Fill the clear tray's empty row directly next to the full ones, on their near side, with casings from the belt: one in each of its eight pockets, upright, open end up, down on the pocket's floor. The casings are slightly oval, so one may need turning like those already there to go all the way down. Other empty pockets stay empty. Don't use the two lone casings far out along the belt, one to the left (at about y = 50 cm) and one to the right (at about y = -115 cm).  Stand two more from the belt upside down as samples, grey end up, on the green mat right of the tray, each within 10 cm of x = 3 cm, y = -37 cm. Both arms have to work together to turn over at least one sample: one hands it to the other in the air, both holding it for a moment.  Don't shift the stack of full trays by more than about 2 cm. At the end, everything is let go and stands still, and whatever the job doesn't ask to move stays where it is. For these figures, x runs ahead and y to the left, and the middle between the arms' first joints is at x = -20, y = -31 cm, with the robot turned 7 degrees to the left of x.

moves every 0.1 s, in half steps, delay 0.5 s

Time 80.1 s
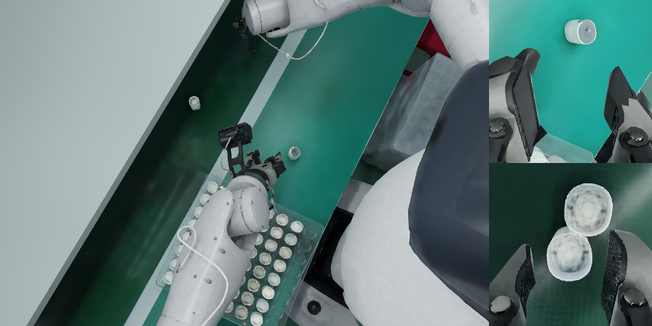C580 R506746399483587546594501533043e582648360 L515715293528580553588456519038e474638187

L413440451519458449500
R504502500 L426454458517462455500
L436466464514466459500
Re490482501 L459482476510478472500
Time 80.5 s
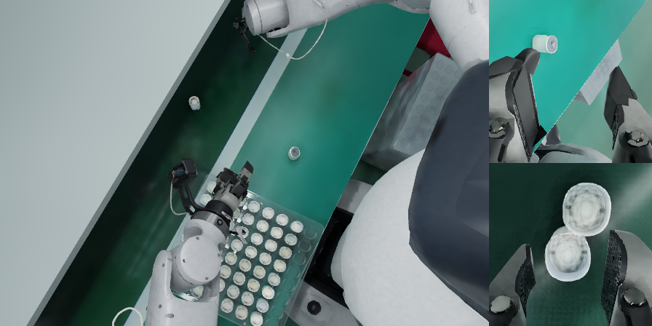C580 R506746399483587546594500533043e580646360 L499701283536559573556424533038e479640160

Re488480501 L473496484505486484500
R498498502 L490498493502494492500
L496500498
hold
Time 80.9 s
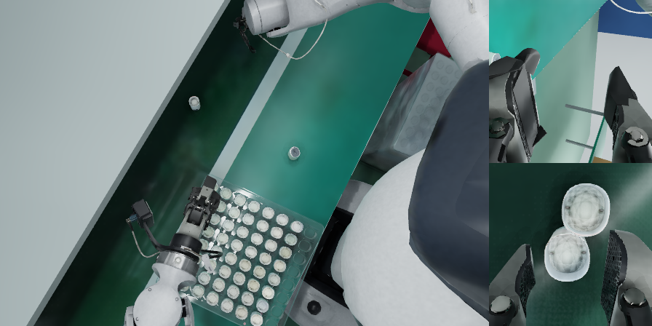C580 R506746399483587546594500533043e580646360 L482688273528533590510405531038e488638145

hold
hold
hold
hold
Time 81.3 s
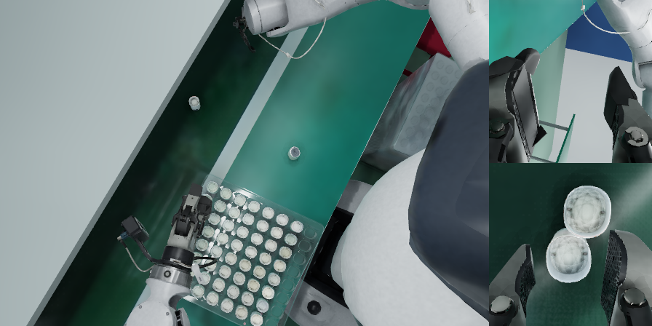C580 R505746399483587547594501533043e579644360 L477687270523527593498404528038e490637142

hold
hold
R500500500500500502460 L500498500500500500509
R500500500500500502460 L500498500500500500509
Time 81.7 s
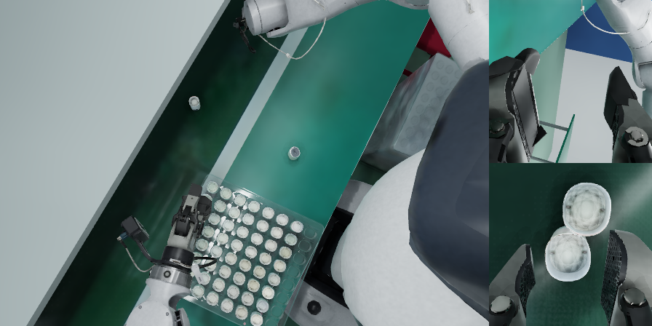C580 R506746399483587546594500533043e579644360 L477687270523527593498404528038e490637142

R502500500500500500470 L500500500500500500506
R504500500500500500475
R502500500500500500475
R502500500500500500475
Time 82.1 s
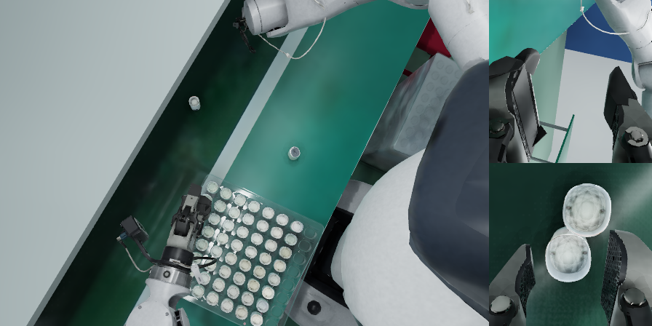C580 R506746399483587546594500533043e578643360 L477687270523527594498404528038e490637142

hold
R502488500 L502502502
R500474500 L504502506
R498442494498500502490 L509508515
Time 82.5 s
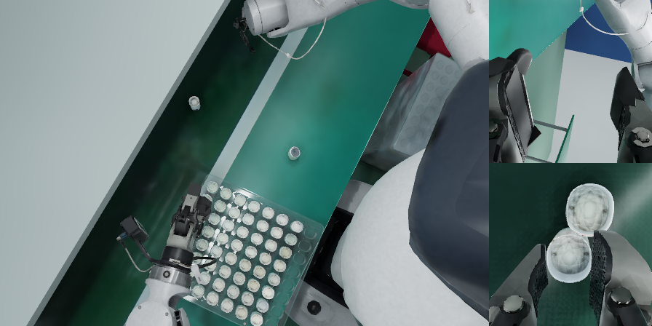C580 R505746399482587546594501534026e579643360 L477687270523527594498404528046e490637142

R499418488496500506490 L515512519
R495412450485496519490 L521516525
R495418414474492531490 L522518527
R500432392464490540490e607472514 L524518529
R500440390459490546490e612482506 L522518529
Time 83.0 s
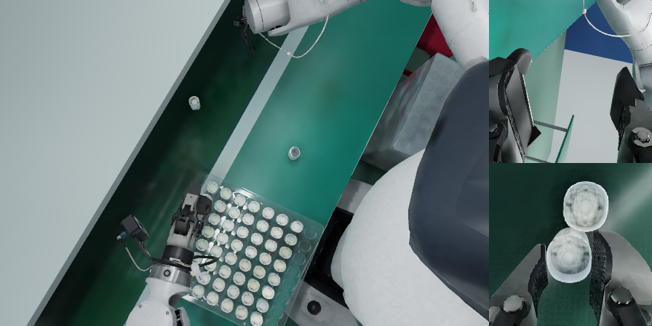C580 R506744399483587546594501533026e580642361 L477686270523527594498404528046e490637142

R504448388457490546490 L522516529
R507454384455490546490 L522518529
R507458382457490546490 L522518529502500500500
R509464380457488544490 L522518529
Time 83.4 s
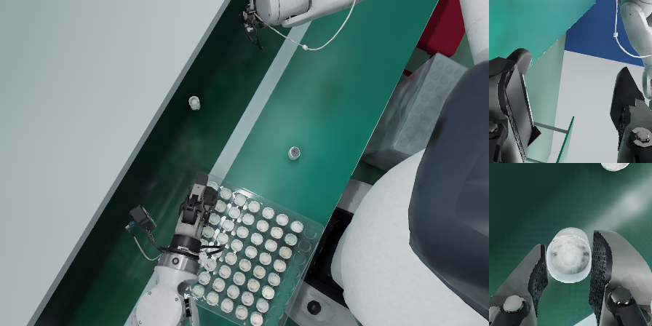C580 R505728385468589533591520536026e595635365 L480689276523527594498404528046e488640146

R507466378455488544490 L520516529
R507470380455488544490 L520514529
R507474376456488542490 L520514529e499528522
R507478374456488542490 L522516529e501530522
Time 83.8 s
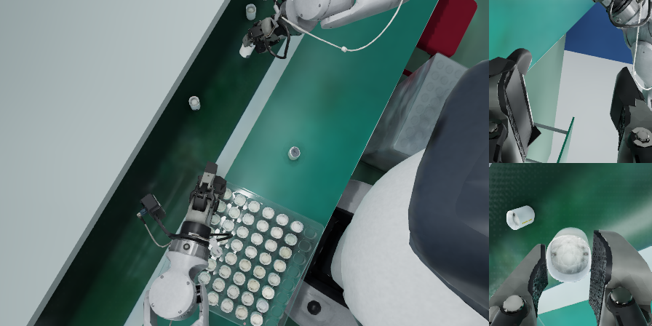C580 R503717361437578503574559531026e614633364 L485692282523526594498404527046e486644150

R501480374458486542490 L517510525
R499484372458486542490 L515508521
R496488392460486536490e440566499 L507506514
R495496408464486530490e444574491 L506504508
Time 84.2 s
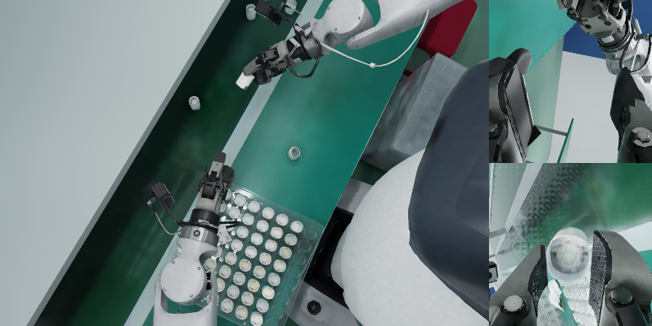C580 R502708339418552478550585516026e623635362 L488694287522525594498404527046e484647154

R491496441475492523490 L502504502
R492502458483494513490
R493500480494498506490
R497502490
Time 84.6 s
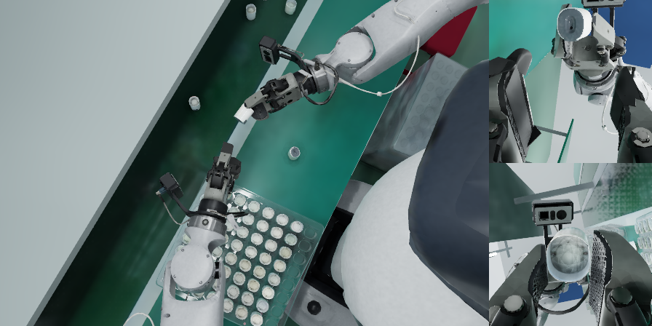C580 R501700313409509459515598488026e615641363 L492696293523525594497404527046e484651158

hold
hold
hold
hold
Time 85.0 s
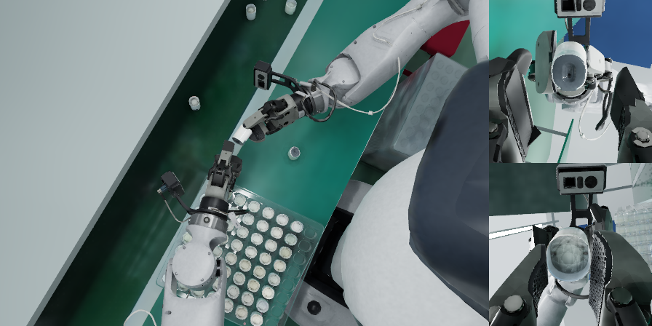C580 R500698302411489455502596473026e607651362 L492697293523525594497404527046e484652159

L504502504
L508504508500500498500
L509506511
L506508508498500498500
L506506508
L505502510
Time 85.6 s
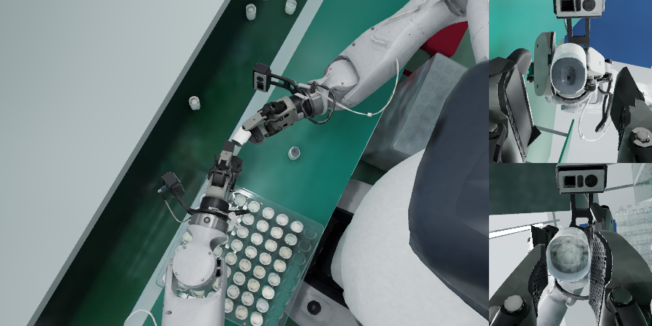C580 R500699301411489455502596473026e606652362 L492697293523526594498404527046e484652159

L507502512
L507502512
L507504510
L507504510
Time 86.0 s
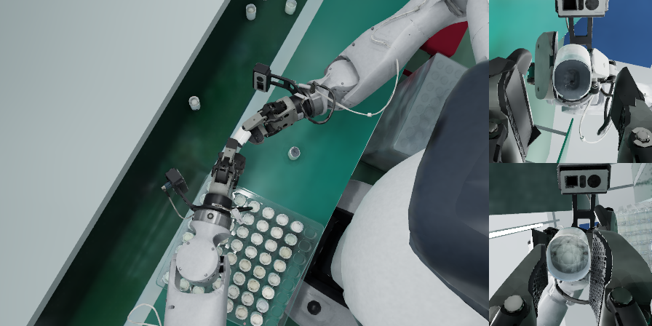C580 R500699301411489455502596473026e606652362 L494698295523526594497404527046e484653161

L504502506
hold
hold
hold
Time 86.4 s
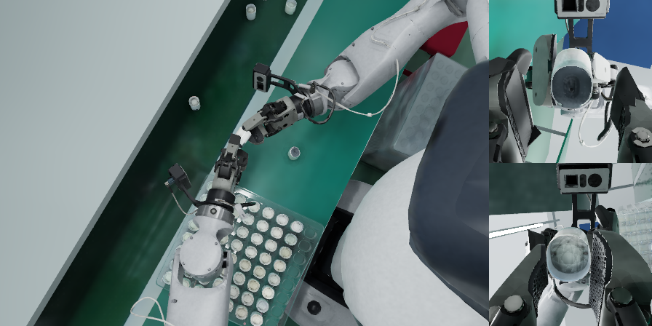C580 R500699301411489455502596473026e606652362 L496699298523526594496404527046e484654163

hold
L498500500500500500460
L498500500500500500460
L500500500500500500466
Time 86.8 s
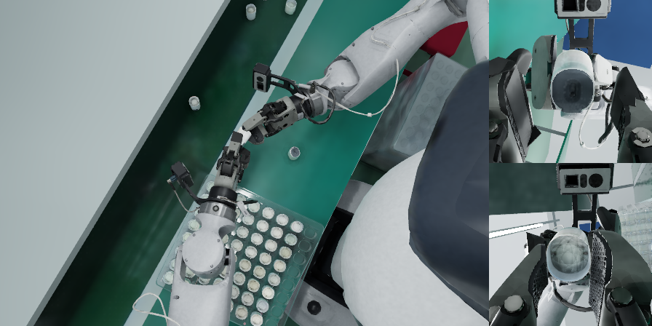C580 R500699301411489455502596473026e606652362 L496699299523526594496404528046e483655164

L500500500500500500475
L500500500500500500475
L500498500500500500475
L500500500
hold
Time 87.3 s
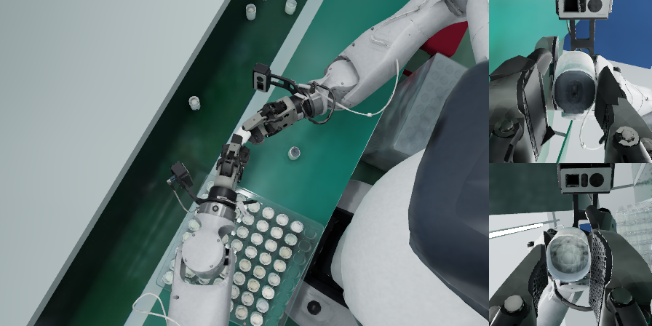C580 R500699301411489455502596473026e606652362 L496699298523526594496404528025e483655164

hold
hold
R500500500500500500514
R500500500500500500513
R500500500500500500511
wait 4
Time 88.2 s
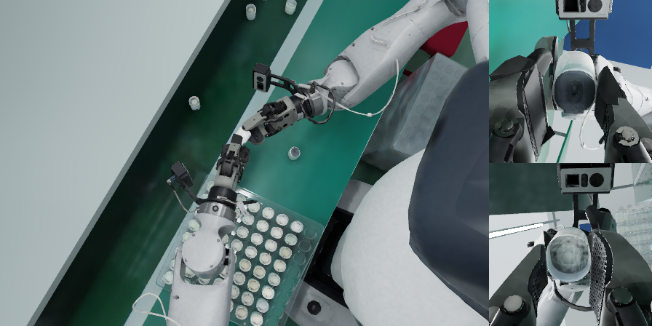C580 R500699301411489455502596473031e606652362 L496699298523526594496404528025e483655164

R506500506 L496498494
R509502513 L493496488500502502490
R518508531 L494504472495510512490
R527512546 L498514460493516522490
R537516558510496497500e550486499 L518536463488526535490
R540516564516492495500e556478497 L538552472483534545490
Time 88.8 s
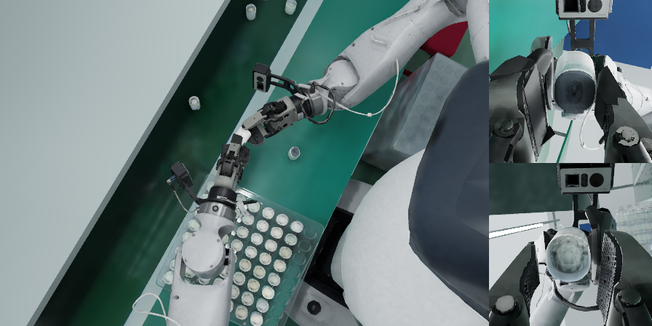C580 R500699301412489455502596473037e607651362 L496699298523526594496404528025e483655163

R542514574526490493500 L549556485481538549490
R544516571533486492500 L552554493481540549490
R542508572535484492500 L554554497483540549490
R540506572535484492500 L552554499483540549490e487504553
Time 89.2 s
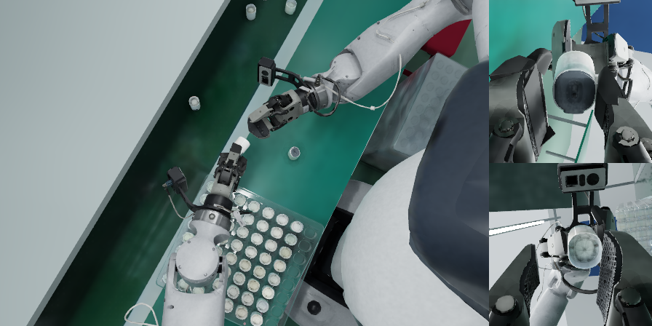C580 R504700306413489453503596473037e610650362 L496701293528533590510406531025e483651161

R542506572534484494500 L552556501481540547490e488506561
R542506570534484494500 L552554505483540547490
R542508570535484492500 L550558505483540549490
R540508568535484492500 L548560503481540549490
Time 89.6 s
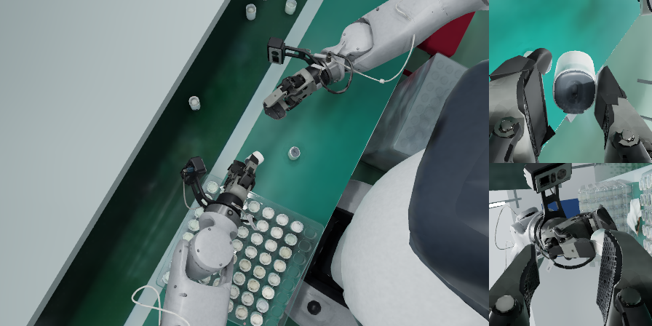C580 R513704317418504443510599492037e620644361 L505713290534556576551421535025e480649167

R538510568534484494500 L544562502481540549490
R538510564534484494500 L536564502481540549490
R533512554530486494500 L526556501484536543490
R525512546526488493500 L518546501486532539490e521498585
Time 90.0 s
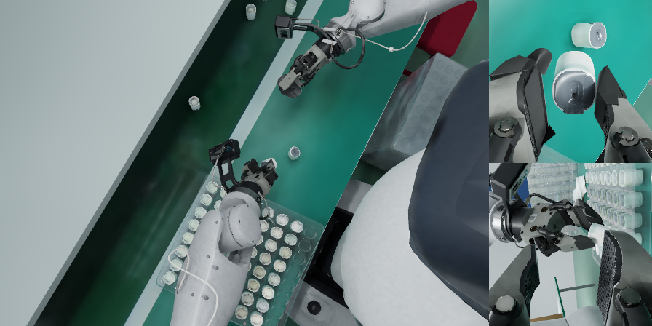C580 R522706328426521435515598514037e626638361 L513723290530574560579446527025e477649178

R514512529518492495500 L506532500490522528490e519502557
R505508516512494499500 L506522500493514516490
R502504508506498500500 L498512500496506508490
R500498504
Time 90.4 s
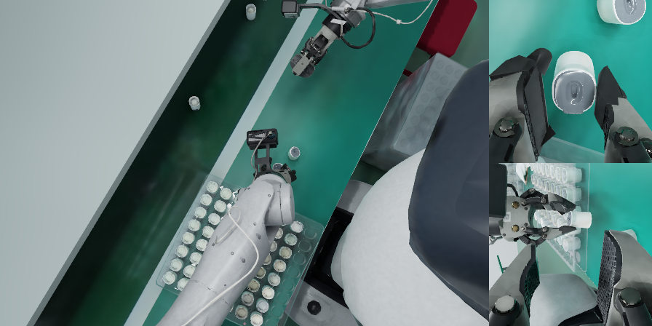C580 R531710341438543434517589542037e629635360 L522737291513590541599484504025e477646200

R498496502
hold
R498498504
R498498504
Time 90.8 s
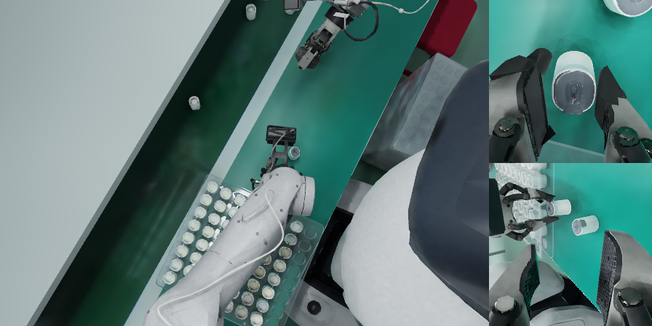C580 R535713346444553436517583553037e630635359 L524742291503594533600500491025e480646212

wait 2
L500506500
L500512500
L502514500
L502510500
L502510500
L502514500
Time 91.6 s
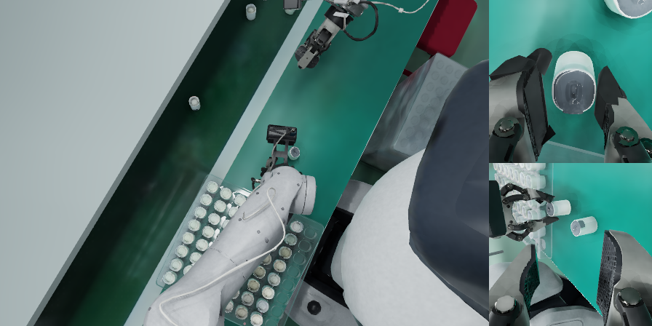C580 R534713346444553436517583553037e630635359 L524743291502594533600501490025e480646213

L504512500
L502506500
L500500500
hold
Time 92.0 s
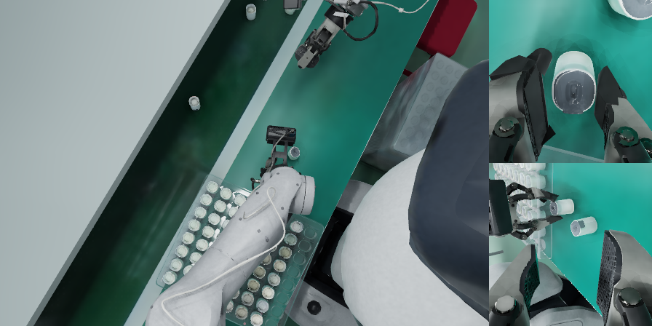C580 R534713346443553436517583553037e630635359 L524745291502594533600501490025e481647213

L500498500
hold
L500484500500500500540
L500470500500500500540
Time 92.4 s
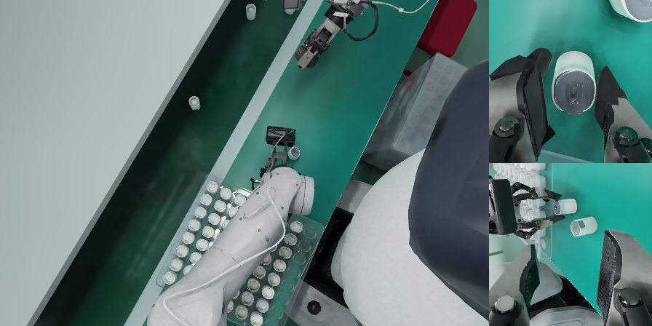C580 R534713346443553436517583553037e630635359 L524746291502594533600501490025e481647213

L495434486496494500540
L490408469490490499540
L481394447478482499540
L472394424468474498540
L472414424468474498528e484454467
L474434432470476498514e489468473
L485468455478482499505
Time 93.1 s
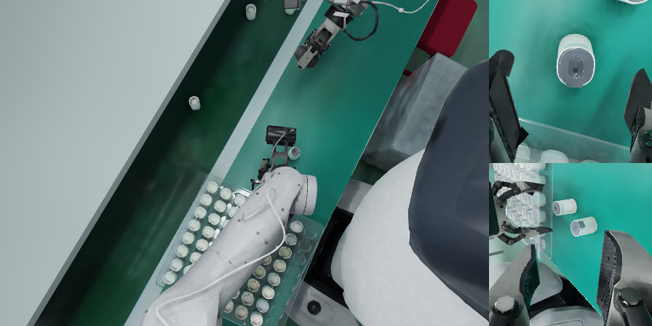C580 R534713346443553436517583553037e630635359 L524740289501595531600502492064e480644212

L489490475488490499500
L497502488494496500500
L498502494
hold
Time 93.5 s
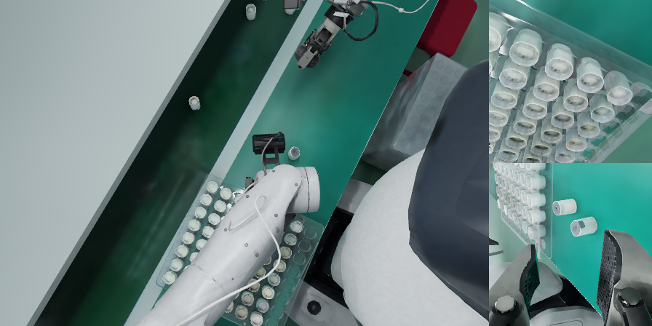C580 R534713346443553436517583553037e630635359 L518720273499600507600501510117e475631206

hold
hold
hold
hold
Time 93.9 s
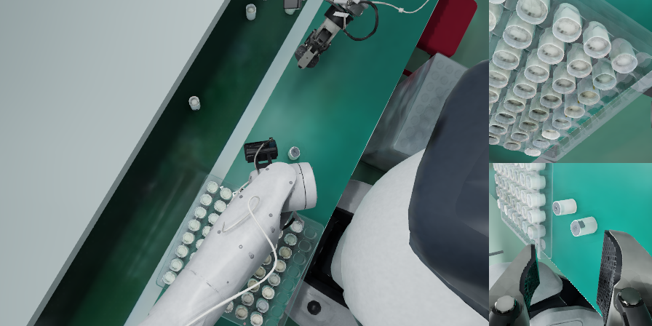C580 R534713346443553436517583553037e630635359 L516718268499600499599501516119e475629205

hold
hold
hold
hold
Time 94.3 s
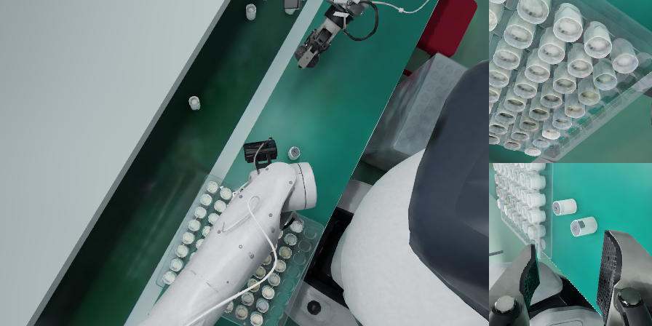C580 R534713346443553436517583553037e630635359 L516718268499600499599501516119e475629205

hold
hold
hold
hold
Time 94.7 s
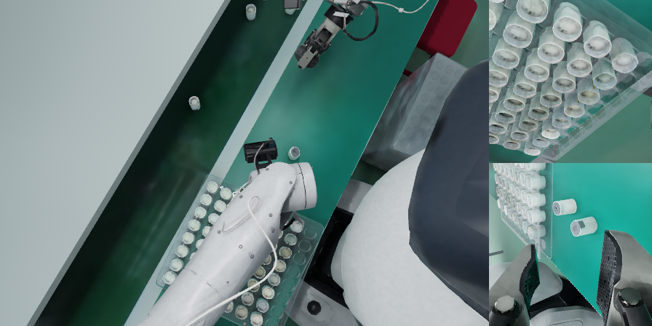C580 R534713346443553436517583553037e630635359 L516718268499600499599501516119e475629205

done
